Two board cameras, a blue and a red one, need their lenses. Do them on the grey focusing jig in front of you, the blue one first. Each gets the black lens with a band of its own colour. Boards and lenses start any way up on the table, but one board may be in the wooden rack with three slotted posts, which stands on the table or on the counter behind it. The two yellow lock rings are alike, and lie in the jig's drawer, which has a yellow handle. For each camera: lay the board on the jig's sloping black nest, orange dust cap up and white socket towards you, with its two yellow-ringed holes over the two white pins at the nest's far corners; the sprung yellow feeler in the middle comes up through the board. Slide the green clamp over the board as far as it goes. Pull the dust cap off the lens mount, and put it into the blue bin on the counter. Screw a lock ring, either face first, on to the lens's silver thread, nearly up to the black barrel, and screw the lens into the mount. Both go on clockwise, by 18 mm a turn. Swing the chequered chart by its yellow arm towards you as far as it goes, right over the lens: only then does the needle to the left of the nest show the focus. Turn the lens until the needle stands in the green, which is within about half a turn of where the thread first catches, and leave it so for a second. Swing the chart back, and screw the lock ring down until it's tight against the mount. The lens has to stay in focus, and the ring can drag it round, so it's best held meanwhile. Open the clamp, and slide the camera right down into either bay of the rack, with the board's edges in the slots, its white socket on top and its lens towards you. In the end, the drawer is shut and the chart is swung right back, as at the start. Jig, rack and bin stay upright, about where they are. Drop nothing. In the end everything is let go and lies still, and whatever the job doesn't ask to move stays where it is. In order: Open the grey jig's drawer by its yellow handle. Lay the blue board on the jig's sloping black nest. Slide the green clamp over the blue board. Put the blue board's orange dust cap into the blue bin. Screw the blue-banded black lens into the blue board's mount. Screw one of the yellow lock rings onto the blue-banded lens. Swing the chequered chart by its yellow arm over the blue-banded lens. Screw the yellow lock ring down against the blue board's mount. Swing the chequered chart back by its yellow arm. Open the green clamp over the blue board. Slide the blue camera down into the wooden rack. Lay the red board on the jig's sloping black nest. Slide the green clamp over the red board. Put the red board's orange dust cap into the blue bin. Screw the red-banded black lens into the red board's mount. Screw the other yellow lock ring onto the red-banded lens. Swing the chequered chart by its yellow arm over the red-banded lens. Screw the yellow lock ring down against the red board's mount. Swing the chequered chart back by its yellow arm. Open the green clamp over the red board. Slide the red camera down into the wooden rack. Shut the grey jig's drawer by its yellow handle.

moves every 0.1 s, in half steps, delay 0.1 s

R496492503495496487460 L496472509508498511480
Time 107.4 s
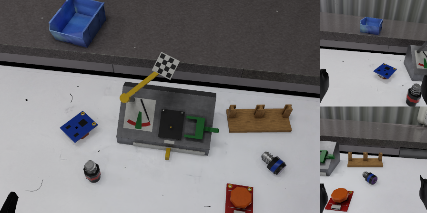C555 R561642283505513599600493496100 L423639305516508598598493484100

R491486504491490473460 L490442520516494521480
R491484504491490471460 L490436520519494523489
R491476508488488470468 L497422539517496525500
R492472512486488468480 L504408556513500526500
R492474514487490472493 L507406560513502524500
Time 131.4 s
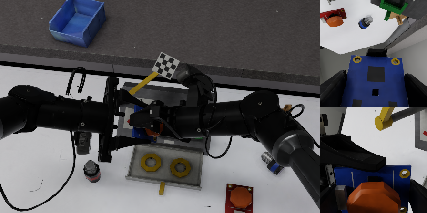C555 R489638338415548524553581524072 L493640337589544508508468594060

L500500500500500500518
L500500500500500500515
hold
R498494502497502505490
R498494502497502505490
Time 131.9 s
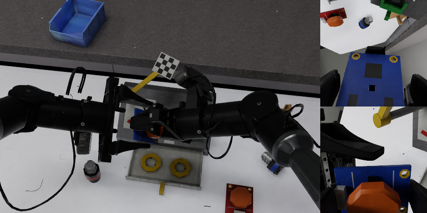C555 R489639337416549523554579527072 L493640337590544507508468594076

R498494500497502505490
R498494502
R498496502
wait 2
L481502497500502502500
L462502493499502504500
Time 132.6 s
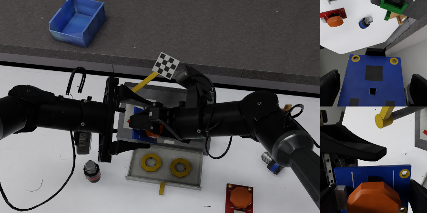C555 R489638337416548523553581526072 L493640337590544507508468594076

R517498493499498496490 L440496495501500508500
R536498487499496494490 L424492498504496511500
R535506481503492485490 L418486505513492516500
R530514478510486476490 L415484512520488519500
R520518478509486474490 L427488512520488519500
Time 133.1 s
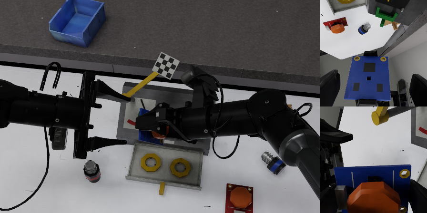C555 R492638336416551521555579527072 L480637339587548512508464593076

R512530479512482467490 L429484511520486519500
R507536482515478463490 L427480512522482518500
R506538487519474460490 L439478511519482515500
R508542490520474457490 L449478512516484509500
R513546495520474457490 L470492512509488506500
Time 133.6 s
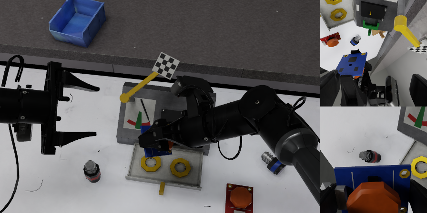C555 R494644331426566514565564542072 L467630339581553525505451587076

R516550501520476456490 L482504512505490505500
R520548508520476456490 L490512510501492504500
R523544514522476455490 L490514512501492504500
R526540520524476455490 L490514514501492504500
R529536523526478454490 L490514514501492504500
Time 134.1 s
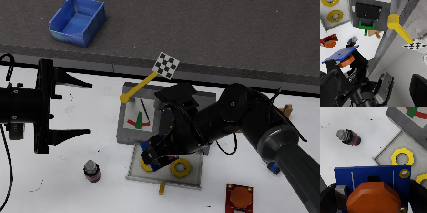C555 R497652329444582509569541560072 L465628339580553528504449586076

R530530529528478454490 L492512512500494502500
R531526533528478456490 L496510509
R532520539530478456490 L497506505
R532516543532478455490 L499504504
R534508549534478455490
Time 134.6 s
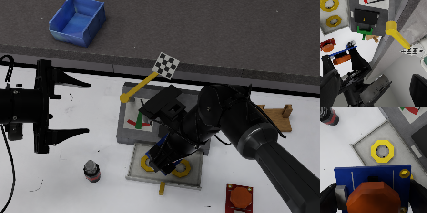C555 R501657331465593512564515575072 L464629340579554530502448586076

R534502553536478455490
R533494557538478454490
R532488561540478454490
R529484568542478453490
R526482572544478455490
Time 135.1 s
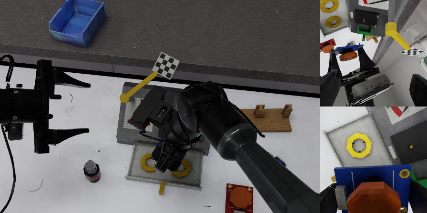C555 R506658336486596522552488585072 L464629340579554530502448585076

R520484576547476457490
R513486581549474458490
R501488581549470460490
R495490580550468462490
R488498576545470467490
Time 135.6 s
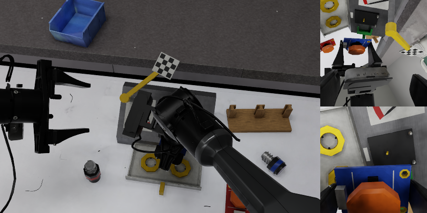C555 R508661344504592539533462586072 L464629341579554530502448586076

R487506570538472473490
R490502557531476480490
R497502547524482485490
R502498542520486488490
R505498540519490490490
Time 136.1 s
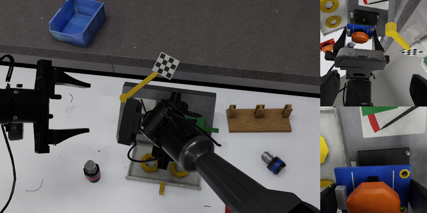C555 R506666350509588547521452585072 L464629341579554530502448586076

R505496540517490491490
R506490542519490492490
R505482540519488492490
R503474540521488492490
R503470538521488492490
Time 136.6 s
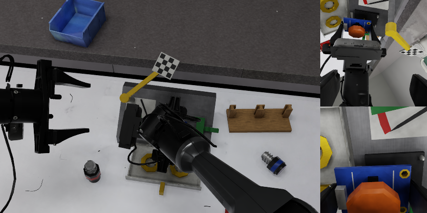C555 R506671350510589545521454586072 L464629341579554530502448586076

R503470538521488492490
R503468538521488492490
R503468538521488492490
R503472538519490492490
R506480533517492493490
R509492525511494494490
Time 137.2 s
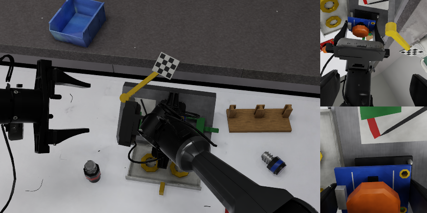C555 R506669353509586550518449584072 L464629341579554530502448586076

R510502521507496495490
R509502517505496493490
R508498513505496493490
R506492511507496495490
R506490511507496495490
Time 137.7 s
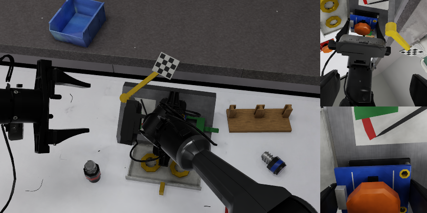C555 R506670355509586551518448584072 L464629341579554530502448586076

R506490511507496495490
R506490509505496493490
R505492507505498495490
R503494506
R503496504
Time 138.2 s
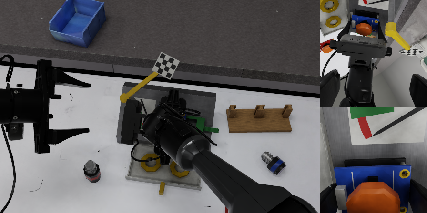C555 R507670356510584553515446583072 L464629341579554530502448586076

hold
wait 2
R496504501498500502490
R494508503499498504490
R494508503
R496506501
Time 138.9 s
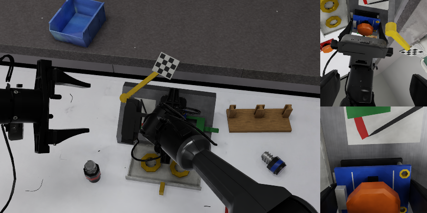C555 R507669357510584554515445582072 L464629341579554530502448586076

R498508498
R497510496
R497508496
R497508496
R497508496
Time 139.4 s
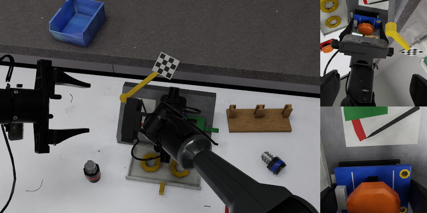C555 R506669357509583554516445582072 L464629341579554530502448586076

R500506498
R500504498
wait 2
R500502502
R500504502
R501506504
